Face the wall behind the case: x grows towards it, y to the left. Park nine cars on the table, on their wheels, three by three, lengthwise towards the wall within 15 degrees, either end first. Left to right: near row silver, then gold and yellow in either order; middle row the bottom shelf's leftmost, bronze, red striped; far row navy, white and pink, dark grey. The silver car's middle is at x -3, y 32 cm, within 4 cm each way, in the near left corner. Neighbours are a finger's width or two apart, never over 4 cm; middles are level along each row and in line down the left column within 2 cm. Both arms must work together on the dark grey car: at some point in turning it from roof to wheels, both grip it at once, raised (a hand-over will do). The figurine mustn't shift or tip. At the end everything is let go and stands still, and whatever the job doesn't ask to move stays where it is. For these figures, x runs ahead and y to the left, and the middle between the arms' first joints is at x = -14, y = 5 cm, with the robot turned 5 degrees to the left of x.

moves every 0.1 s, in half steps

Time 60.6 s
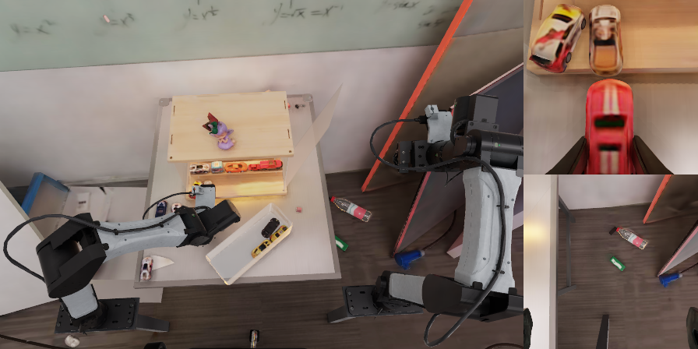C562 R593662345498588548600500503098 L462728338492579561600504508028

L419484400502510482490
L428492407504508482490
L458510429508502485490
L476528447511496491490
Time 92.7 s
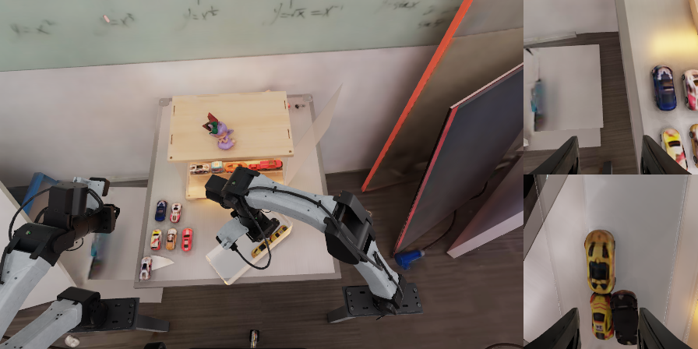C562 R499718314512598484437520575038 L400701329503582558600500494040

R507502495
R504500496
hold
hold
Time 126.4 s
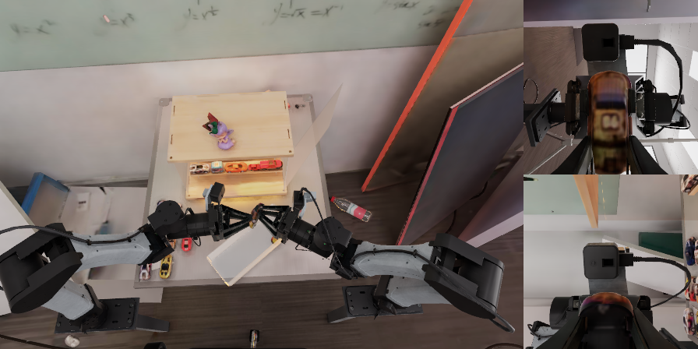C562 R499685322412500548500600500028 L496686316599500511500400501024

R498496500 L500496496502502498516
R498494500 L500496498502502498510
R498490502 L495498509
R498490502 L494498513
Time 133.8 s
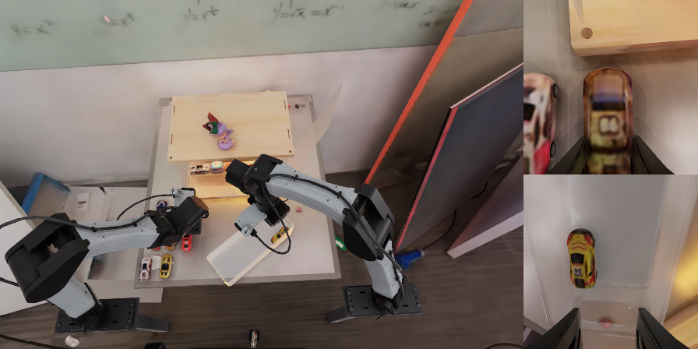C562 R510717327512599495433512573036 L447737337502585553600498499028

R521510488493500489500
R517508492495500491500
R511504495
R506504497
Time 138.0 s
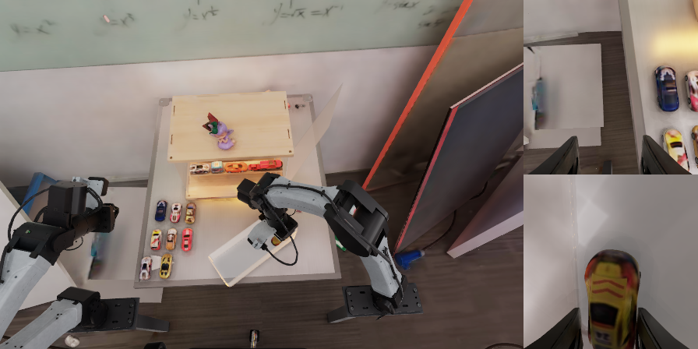C562 R519737321522596484437527573036 L399701329502582557600500496040

R485514504499502508500
R485514504499502508500
R485514504499502508500
R485514504499502508500
R480508512499502508500
R476500517499502508500
R474500517499502508483
R476502517501502508483
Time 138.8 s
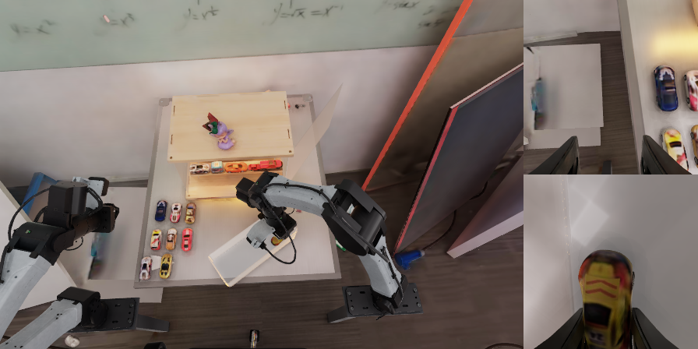C562 R519737321522596483437527573029 L400701329503582557600500495040

R480500512501502508491
R485500510501502508492
R485500510501502508492
R485488510501502508490
R485476508501502508490
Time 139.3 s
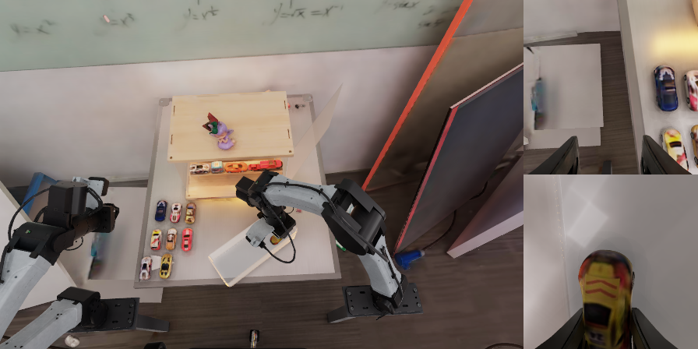C562 R518737322521596483437527573028 L400701329503582557600500495040

R487464507501502506490
R492454503
R496458500
R500466496
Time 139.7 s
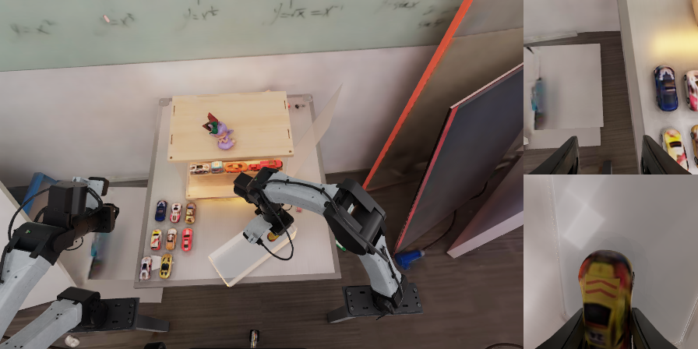C562 R516735323519597484437524573028 L400701329503582557600500495040

R503472494
R503474494
R502476496
R500476496
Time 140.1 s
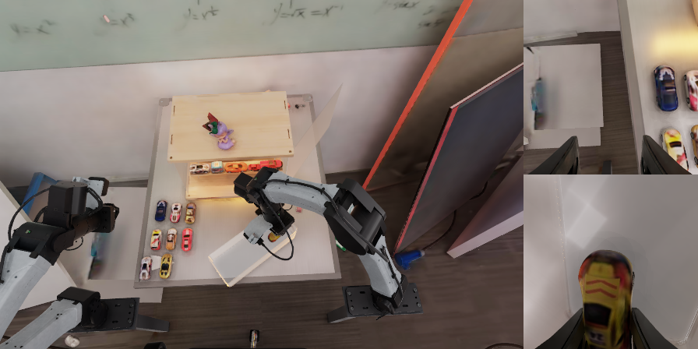C562 R516734323520597484437525573028 L400701329503582557600500495040

R500476498
R498478500
R498482502
R498490502
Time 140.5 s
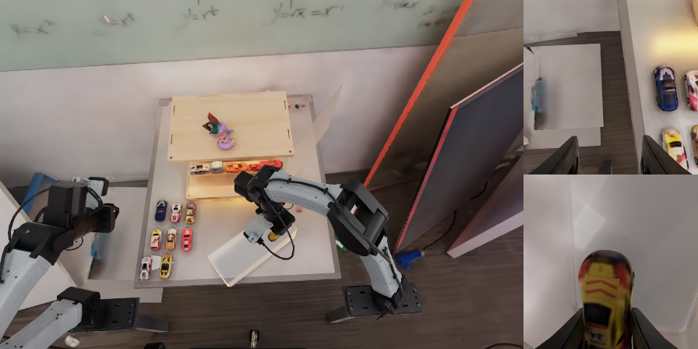C562 R516731323519597483437525573028 L400701329503582557600500495040

hold
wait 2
R500492500
R498482498502500502490
R493468491507502507490
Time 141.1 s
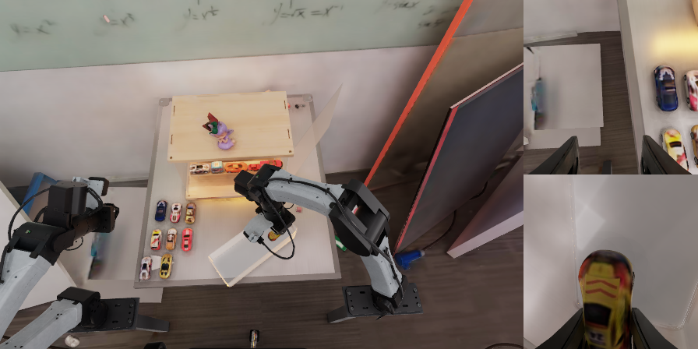C562 R516730323518597484437524574028 L400701329503582557600500495040

R489458487513502512490
R473442477513506510490
R458438467509510505490
R432450460500534498490
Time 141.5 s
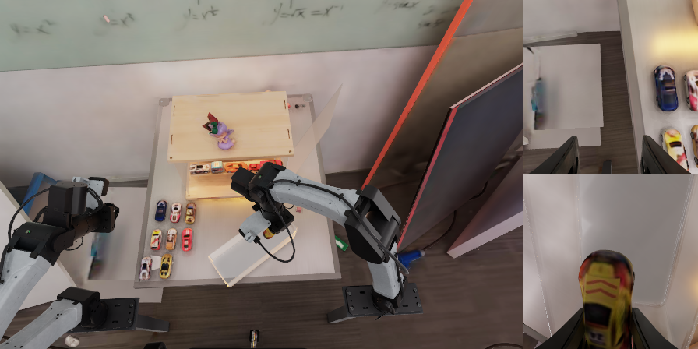C562 R511719321510599490438514577028 L400701329503582557600500495040

R418460458495560493490
R421482455487580490490
R429506449482590486490
R434514446480596486490
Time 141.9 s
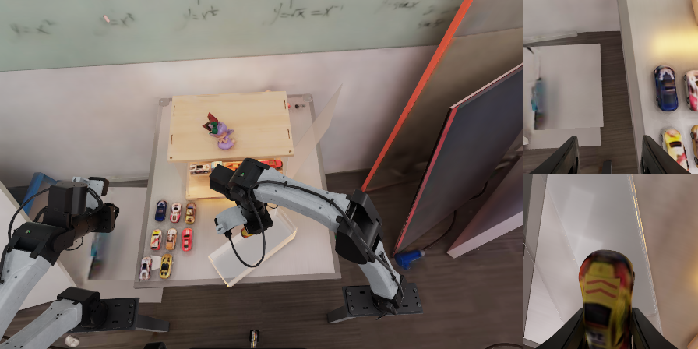C562 R497711317504599486468515593028 L400701329503582557600500495040

R425510449481598488490
R413510450481602492490
R407512451481606494490
R403520452480610496490
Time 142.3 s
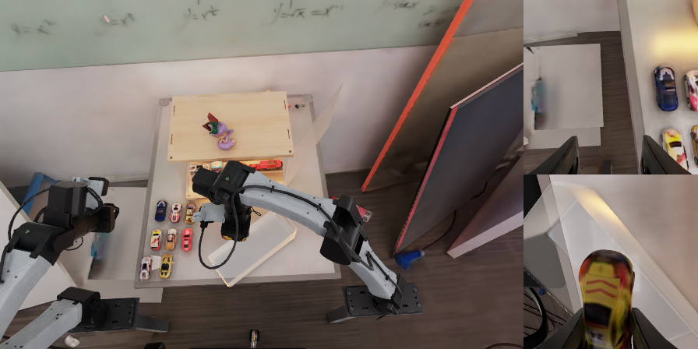C562 R486709312496598480508521598028 L400701329503582557600500495040

R399526454482612498490
R392534459484612500490
R381540464487612505490
R382544472491606507490
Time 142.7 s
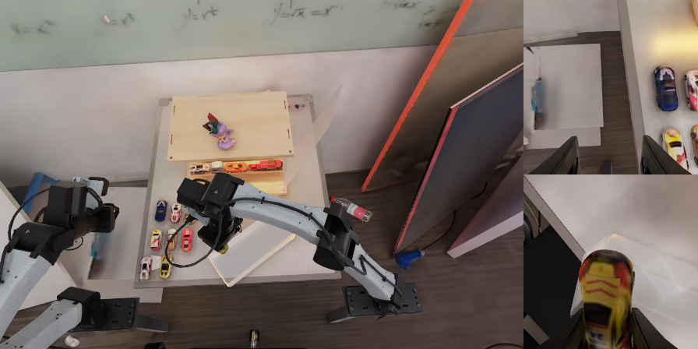C562 R474709305486596478556526578028 L400701329503582557600500495040

R386546479493600509490
R397546486497586510490
R406548491499576508490
R420550497501566506490
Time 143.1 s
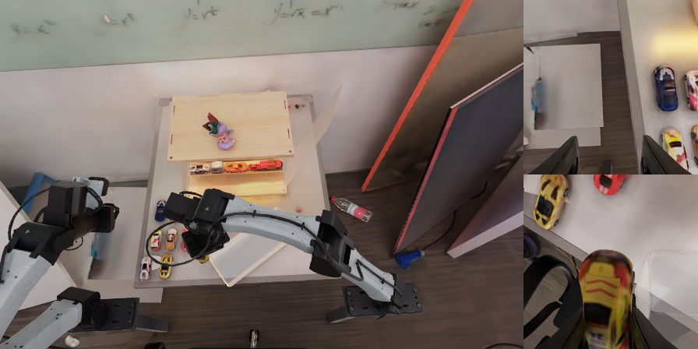C562 R461712300475595483585530544028 L400701329503582557600500495040

R426550499504556504490
R433544502505548507490
R437542503505542507490
R443542501505536505490
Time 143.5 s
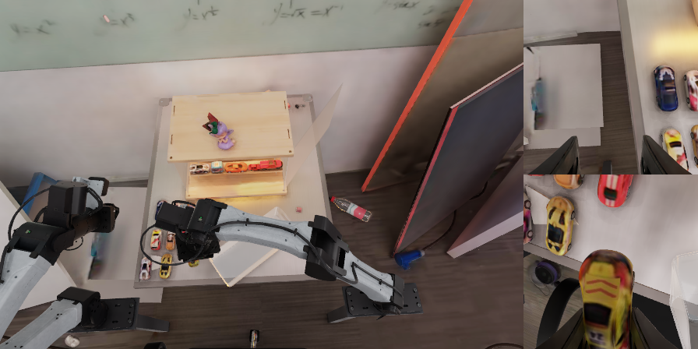C562 R456714299471595487592531525028 L400701329503582557600500495040

R446546500508534503490
R444556497506534503490
R448564494506534501490
R452574494504530498490
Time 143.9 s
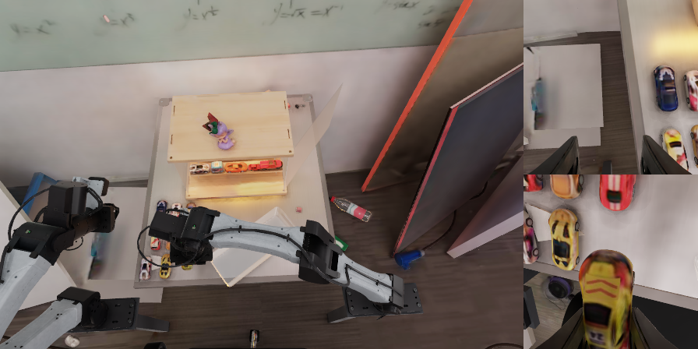C562 R451718298471595491595530511028 L400701329503582557600500495040

R456580495502526496490
R462582498503520494490
R468580498503516494490
R478576497505510493490
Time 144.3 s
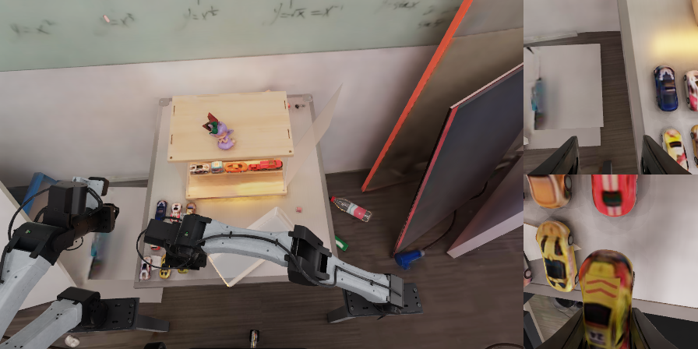C562 R447726297473596492596527499028 L400701329503582557600500495040

R484572498505508493490
R486566498507504493490
R486564498507502493490
R488556499509500495490
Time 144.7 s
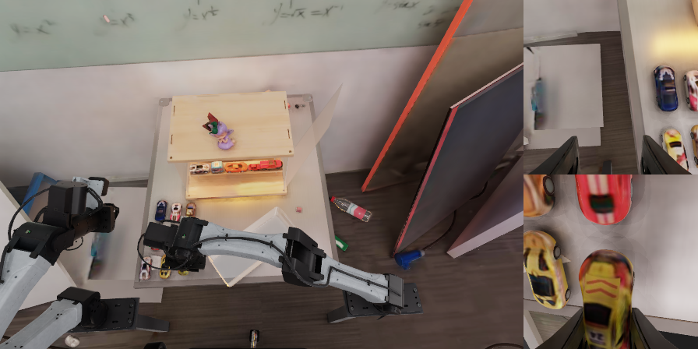C562 R446731297475597492597525497028 L400701329503582557600500495040

R490548499509500495490
R492542499508500497490
R490540499508500497490
R490540499508500497490
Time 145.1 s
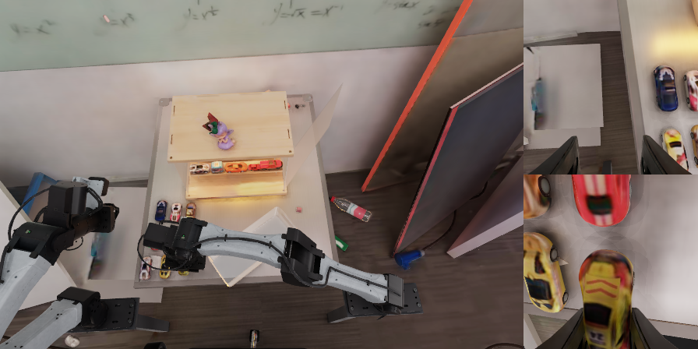C562 R446732297476597492597524497028 L400701329503582557600500495040

R490540499508500497490
R492536499506500499490
R492524501
R492508503
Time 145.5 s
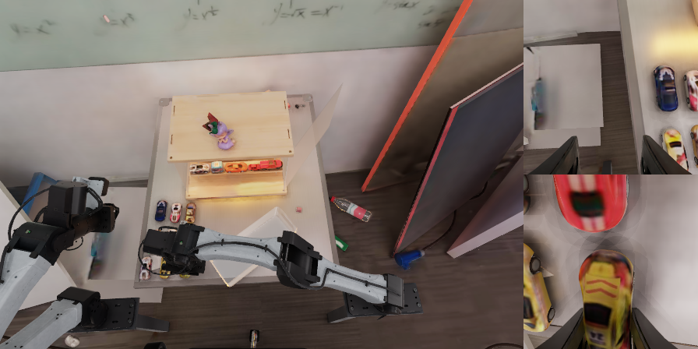C562 R446737296478597494598522498028 L400701329503582557600500495040

R495502505
hold
hold
hold
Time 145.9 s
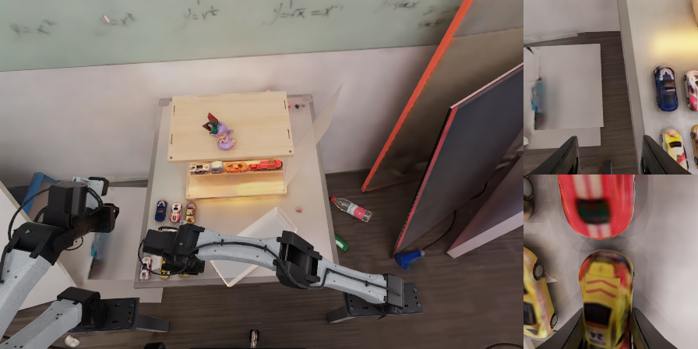C562 R446738296477597495597523498028 L400701329503582557600500495040

R502496500
R502494500
R502494500
R502494500
R502494500
R502496500
R502494500
R500494500
R500494500
R500494500
R500494500
R500494498
R500498498
R500502498
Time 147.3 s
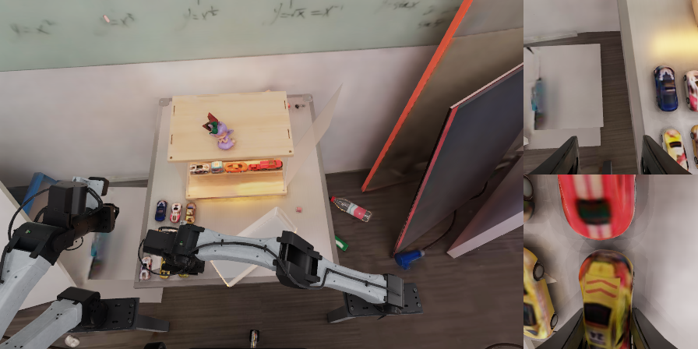C562 R445738296477597495597523498028 L400701329503582557600500495040

R500500498500500500514
R500500500500500500510
R500500500500500500507
hold
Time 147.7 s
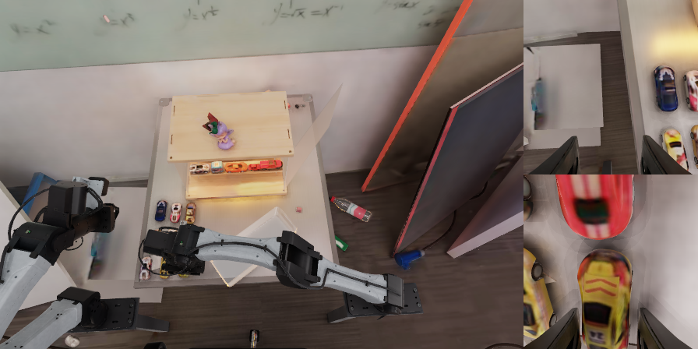C562 R446738296477597495597523498038 L400701329503582557600500495040

R496488500
R496480502500500504500
R492464501501500508500
R490458501501500510500
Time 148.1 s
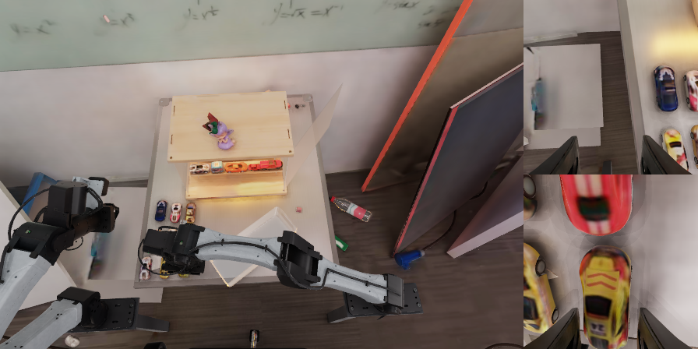C562 R446736296477597495597523498038 L400701329503582557600500495040

R498430504503500512500
R501402508506500517500
R537380514509498513500
R564372522513496510500
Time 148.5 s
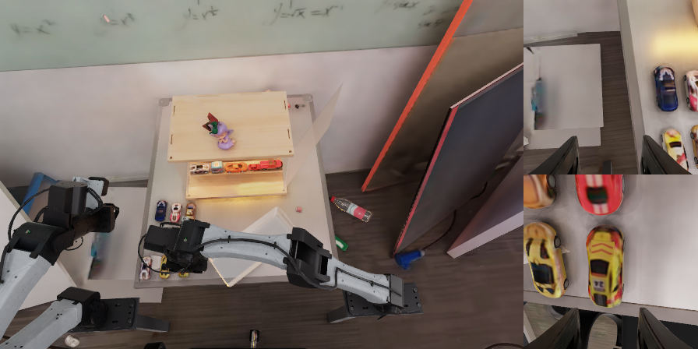C562 R448728296475597495597525498038 L400701329503582557600500495040

R591382533518494504500
R601392546522494501500
R617422552523492495500
R629444551523492489500
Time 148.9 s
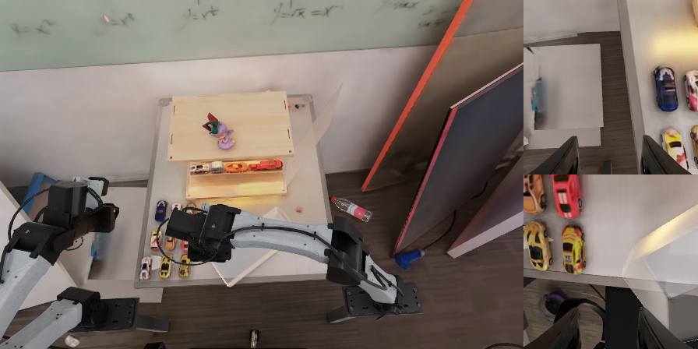C562 R468709300476597502597524502038 L400701329503582557600500495040

R641468551524490483500
R641476551524488483500
R629486547522488482500
R613490545522488486500
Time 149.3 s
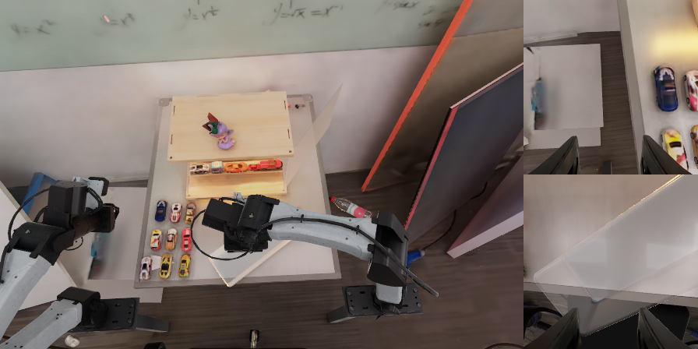C562 R489705305484598508599515506038 L400701329503582557600500495040

R586496538520488488500
R571500532517490490500
R537498524513492493500
R518498518510494497500
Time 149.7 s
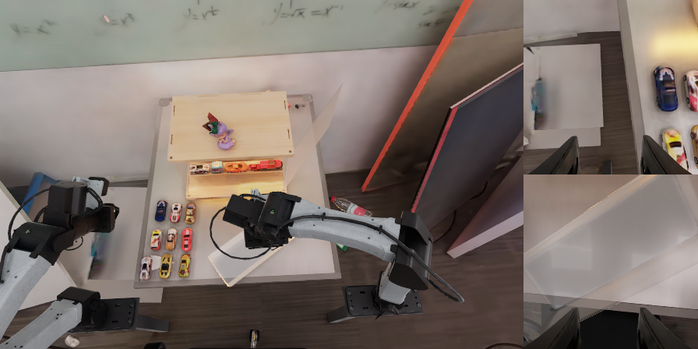C562 R502705309490599513599509511038 L400701329503582557600500495040

R502498514508496499500
R501498512506498501500
R501498512506498501500
R501498512
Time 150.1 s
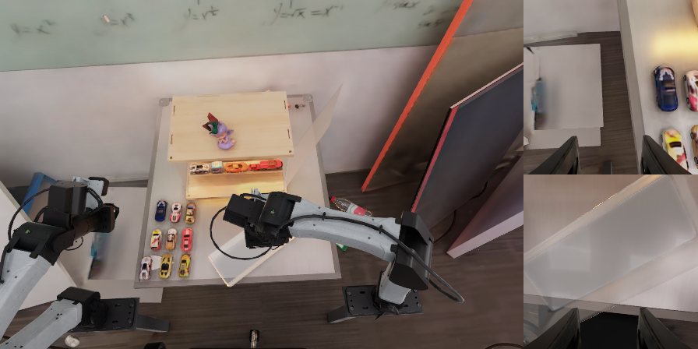C562 R502705310490599514599508512038 L400701329503582557600500495040

R501498510
R499496508
R500496504
hold
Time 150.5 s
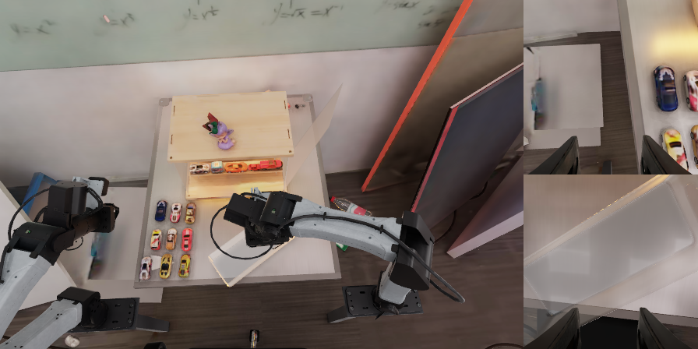C562 R502705311490598516599508513038 L400701329503582557600500495040

hold
hold
hold
hold
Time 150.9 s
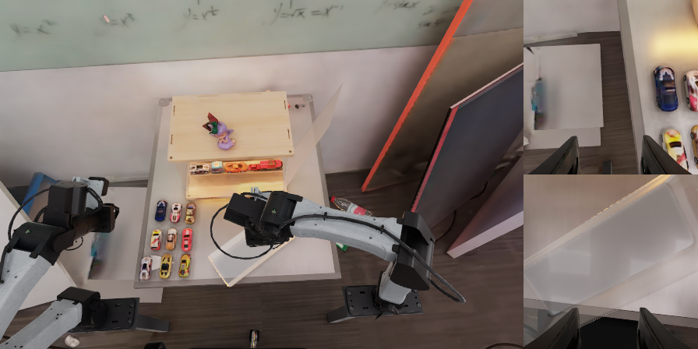C562 R502705311490598516599508513038 L400701329503582557600500495040

hold
hold
hold
hold
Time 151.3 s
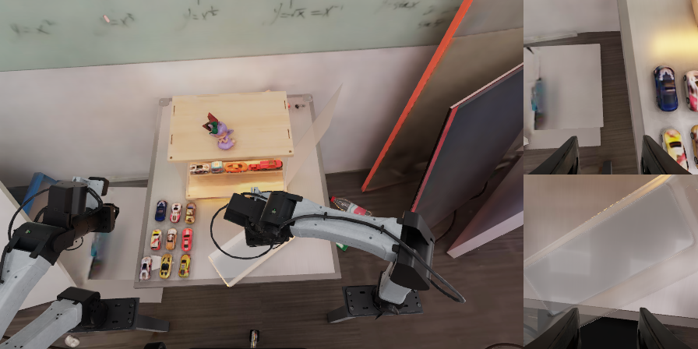C562 R502705311490598516599508513038 L400701329503582557600500495040

hold
hold
hold
hold
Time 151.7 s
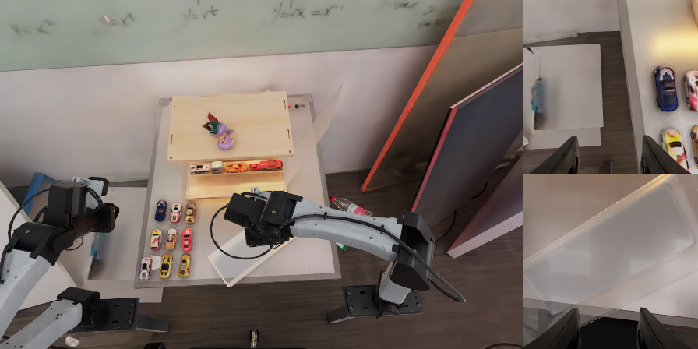C562 R502705311490598516599508513038 L400701329503582557600500495040

done
